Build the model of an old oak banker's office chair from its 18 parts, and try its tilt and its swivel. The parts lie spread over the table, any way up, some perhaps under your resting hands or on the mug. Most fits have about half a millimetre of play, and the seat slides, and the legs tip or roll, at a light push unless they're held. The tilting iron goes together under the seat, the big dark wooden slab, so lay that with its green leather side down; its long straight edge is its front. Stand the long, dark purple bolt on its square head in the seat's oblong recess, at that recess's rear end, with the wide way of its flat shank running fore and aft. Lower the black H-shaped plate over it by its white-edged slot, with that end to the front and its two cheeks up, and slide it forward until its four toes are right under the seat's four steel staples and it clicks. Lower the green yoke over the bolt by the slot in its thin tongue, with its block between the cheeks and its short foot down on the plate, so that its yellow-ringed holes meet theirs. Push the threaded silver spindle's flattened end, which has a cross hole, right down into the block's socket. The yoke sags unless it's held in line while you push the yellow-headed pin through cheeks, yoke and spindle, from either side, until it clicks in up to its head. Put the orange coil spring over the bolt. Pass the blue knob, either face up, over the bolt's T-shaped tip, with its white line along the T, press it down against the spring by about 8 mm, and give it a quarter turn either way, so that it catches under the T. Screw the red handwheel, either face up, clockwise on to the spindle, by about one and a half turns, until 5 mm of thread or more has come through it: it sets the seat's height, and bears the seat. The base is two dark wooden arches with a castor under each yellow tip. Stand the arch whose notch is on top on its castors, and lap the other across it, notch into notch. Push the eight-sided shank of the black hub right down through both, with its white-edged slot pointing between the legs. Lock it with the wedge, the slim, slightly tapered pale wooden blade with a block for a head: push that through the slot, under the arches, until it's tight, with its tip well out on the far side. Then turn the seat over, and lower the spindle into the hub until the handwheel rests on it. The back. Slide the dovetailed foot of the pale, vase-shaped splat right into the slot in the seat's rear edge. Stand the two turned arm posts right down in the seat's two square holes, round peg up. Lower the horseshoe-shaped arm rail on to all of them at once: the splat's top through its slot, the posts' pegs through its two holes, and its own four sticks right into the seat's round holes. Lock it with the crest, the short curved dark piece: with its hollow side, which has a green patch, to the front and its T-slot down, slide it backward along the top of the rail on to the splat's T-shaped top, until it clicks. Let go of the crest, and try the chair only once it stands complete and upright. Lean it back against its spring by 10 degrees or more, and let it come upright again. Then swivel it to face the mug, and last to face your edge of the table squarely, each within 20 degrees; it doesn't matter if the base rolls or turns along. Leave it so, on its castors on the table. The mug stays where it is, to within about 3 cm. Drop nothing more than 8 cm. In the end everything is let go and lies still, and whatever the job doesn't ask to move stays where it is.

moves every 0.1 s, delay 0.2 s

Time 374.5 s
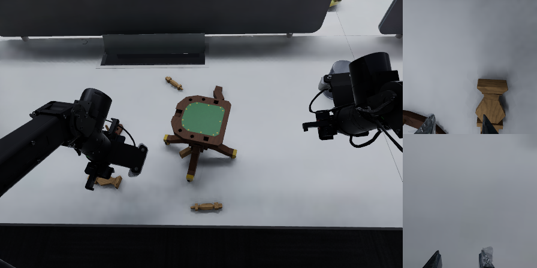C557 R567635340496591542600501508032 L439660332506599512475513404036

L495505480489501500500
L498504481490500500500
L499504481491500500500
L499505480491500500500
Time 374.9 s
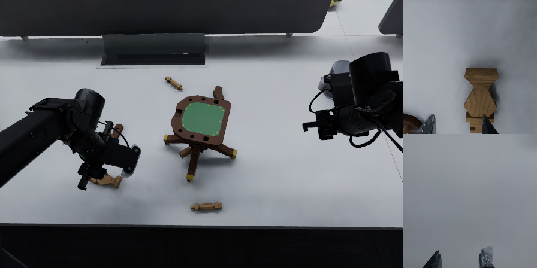C557 R567635340496591542600501508032 L435662331504600506475507403036

L499505480491500500500
L499505480491500500500
L499504480491500500500
L499504480491500500500
L499503484492500501500
L499503486493500501500
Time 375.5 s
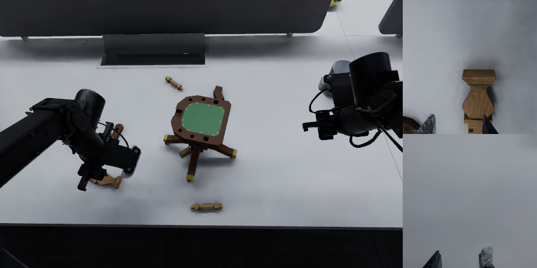C557 R567635340496591542600501508032 L435662331505600505475506403036

L499503486493500501500
L498502486493500501500
L498502486493500500500
L498502487494500500500
L499503487494500500500
L499503487494500501500
L499503487494500501500
L499503486493500501500
L498503486493499501500
L498503486493499501500
L498503487494500501500
L498502487494500501500
L498503487493500501500
L498503486493500501500
L498502486494500501500
L498502487494500501500
L498502486494500501500
L498502486494500501500
L498502487494499501500
L498502487494499501500
L498502487494500501500
L498502487494500501500
L498502487494500501500
L498502487494500501500
L498502487494500501500
L499502486494500501500
L499502487494500501500
L498502487494500501500
L498502487494500501500
L498502487494499501500
L498502487494499501500
L498502487494500501500
L498502487494500501500
L498502487494500501500
L498502487494500501500
L498502487494500501500
L498502489495500500500
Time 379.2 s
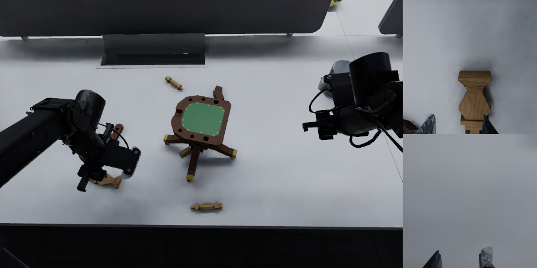C557 R567635340496591542600501508032 L435662330505600503475504403036

L499502493497500500500
L500501496
L500501497
L500501497
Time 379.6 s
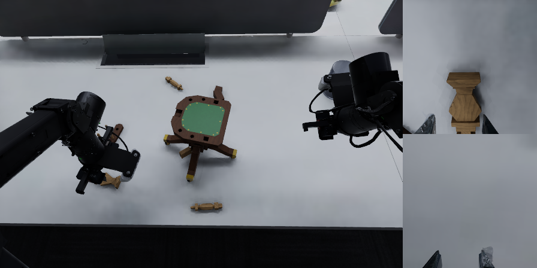C557 R567635340496591542600501508032 L435662328504600500475501403036

L500500497
L500500498
L500500498
L500500498
L500500498
L500500498
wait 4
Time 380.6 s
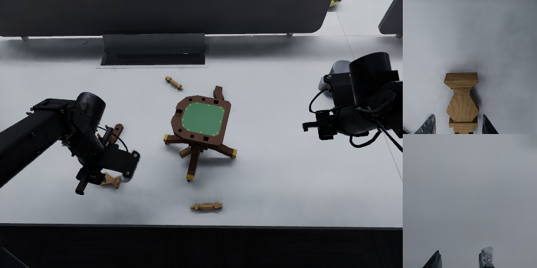C557 R567635340496591542600501508032 L435663327504600499475500403036

L501508499
L501515498500499500500
L501515499
L501513501
L501512501
L501512500
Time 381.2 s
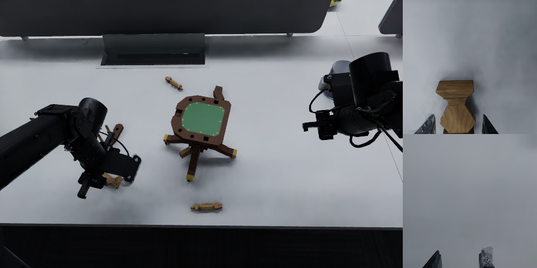C557 R567635340496591542600501508032 L435666326505600498475499403036

L501508501
L501508501
L501509500
L501510500
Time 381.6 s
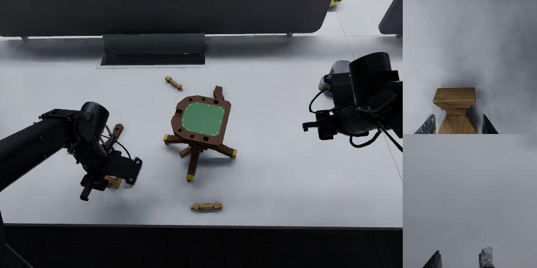C557 R567635340496591542600501508032 L435670326505600499475500403036

L501508501
L501505501
L501503500
L501502499
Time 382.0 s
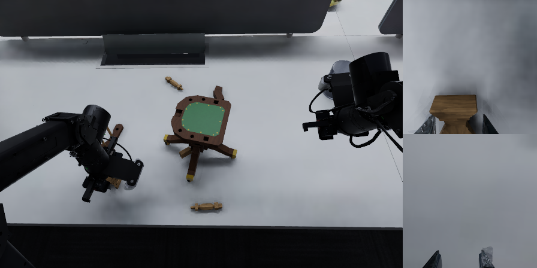C557 R567635340496591542600501508032 L435672326505600499475500403036

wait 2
L501502500
L501503500
L500502500
hold
L500501500499500500464
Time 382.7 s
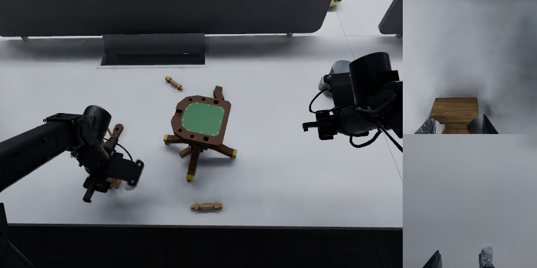C557 R567635340496591542600501508032 L435673326505600499475500403036

L500501500499500500464
L501501500500500500477
L501501500500500500482
L500501500500500500482
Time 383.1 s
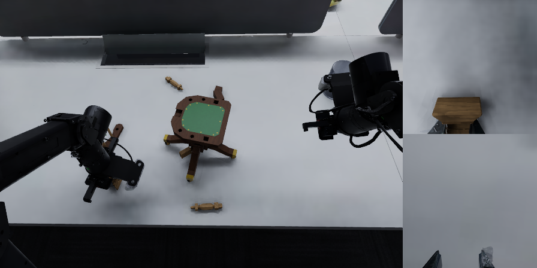C557 R567635340496591542600501508032 L435673326505600498475500403019

L500500500500500500482
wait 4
R493502494501500502493 L500491500
R485503489501499504493 L500482499
R472503478501497511500 L507474498504509498490
R462503471501495518500 L514471497508518497490
R452502463500492527500 L533474494515533495490
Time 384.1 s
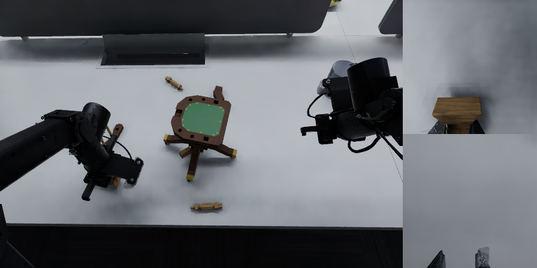C557 R564635336493590543600504508026 L435669326505600499474500403019

R448502461500490532500 L546480491519543494490
R449503464498489532500 L559485491522549492490
R452504470497489530500 L564487493525551492490
R459507481497490525500 L569489493527550492490
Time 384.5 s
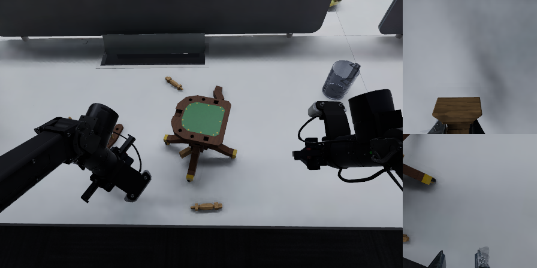C557 R549637322461583540592535517026 L448661323514598513438519424019

R464508488498491520500 L571490493528549492490
R474507497499494513500 L573490493528547492490
R481507501499496509500 L574489492529544491490
R489504502499498505500 L574489492528540491490
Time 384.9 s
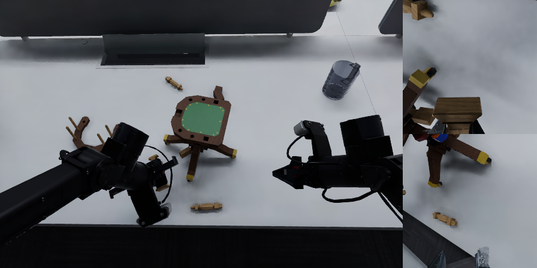C557 R535640314436570530577560524026 L474658320536589526410541483019

R494502500500499503500 L573490491527537491490
R497500499 L570489491524532491490
R497500499 L566488491521527491490
R497500499 L555487494517519493490
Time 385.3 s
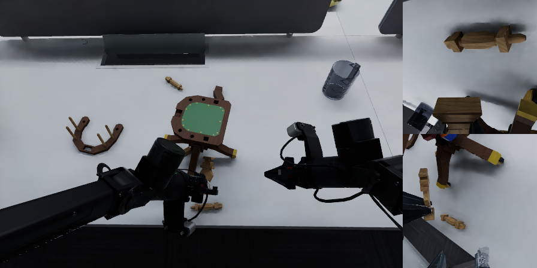C557 R532641315432567529573563525026 L501657315558576528421545542019

R498500499 L546486496514514493490
R498500499 L533489499509508495490
R498500498 L524491501507505496490
R498500498 L514492502504502498490
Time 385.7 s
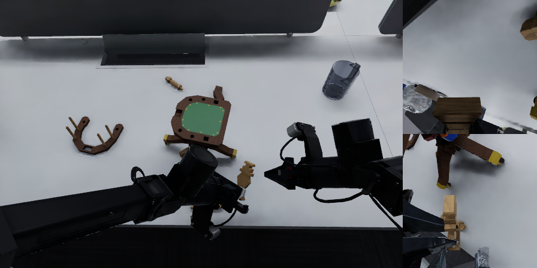C557 R532641315432567529573563525026 L520655312569568524437540566019

R498500498 L507493503503500498490
R498500498 L503495504
R498500498 L502496504
R498500499 L502496504
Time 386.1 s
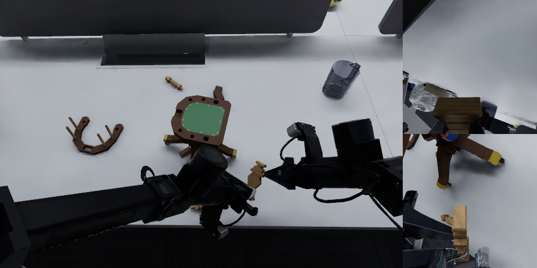C557 R532641315432567529573564525026 L524654312571566523440540570019

L502496504
L502496504
L502496504
L502497503
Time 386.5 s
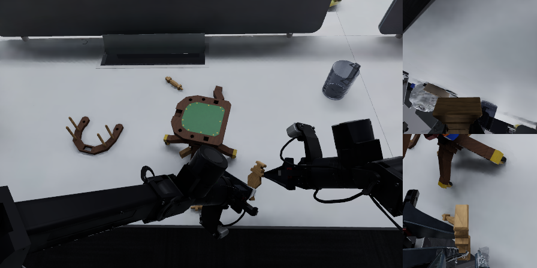C557 R532641315431567529573564525026 L524653312571566524440539570019

L501498502
hold
hold
R495506501
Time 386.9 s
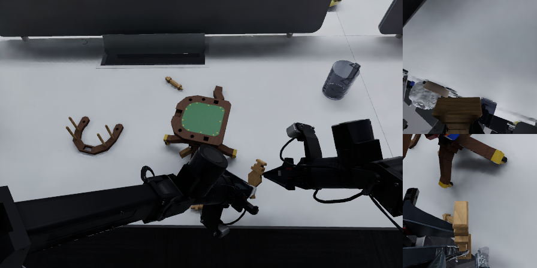C557 R532641314431566529572564525026 L524653313572565525440539570019

R490511501
R489512503
R492510505
R496507505
R497506505
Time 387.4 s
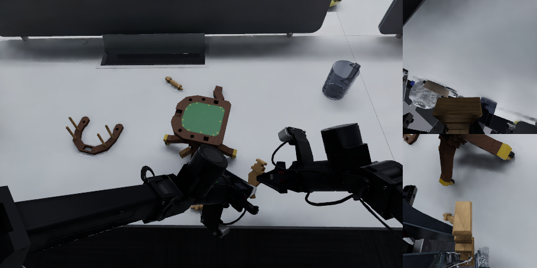C557 R528645314430566527571565526026 L524653313572565525440539570019

R497506505
R496506505
R498504504
R498504504
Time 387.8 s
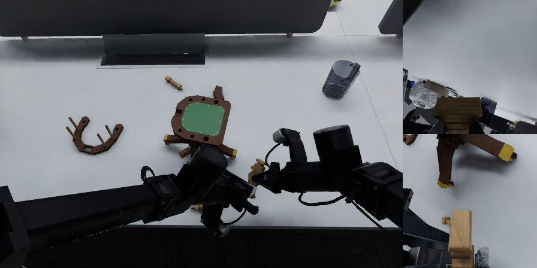C557 R526647315430566527571565526026 L524653313572565525440539570019

R498505504
R498505505
R500503504
R501502503
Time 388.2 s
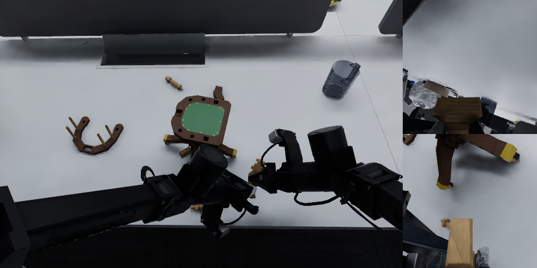C557 R524648316430566527571565526026 L524653313572565525440539570019

R501501502
R502501502
R502501502
R502501502
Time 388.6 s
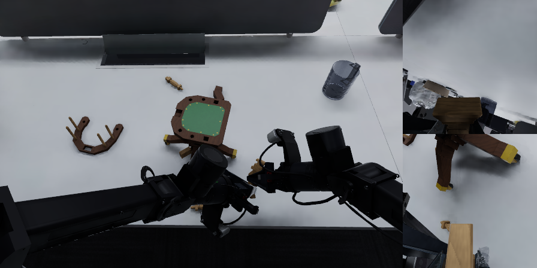C557 R523649316430566528571565526026 L524653313572565525440539570019

R502501502
R502501502
R502501502
R502501502
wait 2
R500500500500501500475
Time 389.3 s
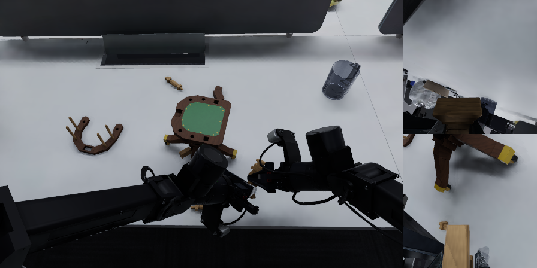C557 R524649316431566528572564525026 L524653313572565525440539570019

R500500500500501500475
R501500501500501500487
R500499500500500500493
R500499500500500500493
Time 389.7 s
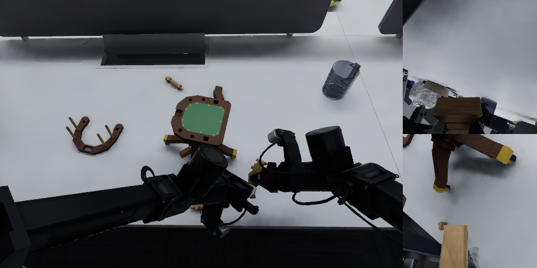C557 R524649316431567529572564525009 L524653313572565525440539570019

R500500500500500500493
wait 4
L500500499500500500518
L500500499500500500518
L500500500500500500515
hold
hold
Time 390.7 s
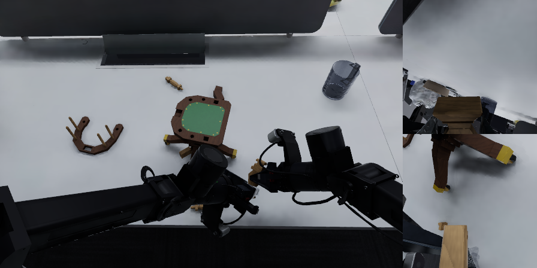C557 R524649316431567529572564524009 L525653313572565525440539570034

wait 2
L493494497
L486489495
L480485493498498500500
L477486492496497500500
